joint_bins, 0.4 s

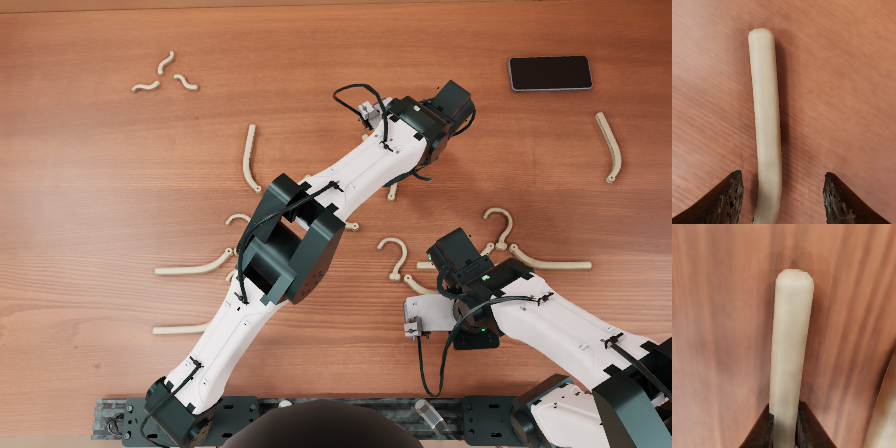R joints 31 79 28 -39 1 -63, 148 -165 15, 0 -1 -100, 100 6 0, 11. L joints -43 147 125 -60 -19 -71, 425 -59 23, 30 15 -94, 50 -87 2, 39. Camera 13 11 930, 31 3 -95, 0 -100 -3

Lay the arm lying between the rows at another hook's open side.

128 128 128 128 128 128 0 128 128 127 129 128 128 108
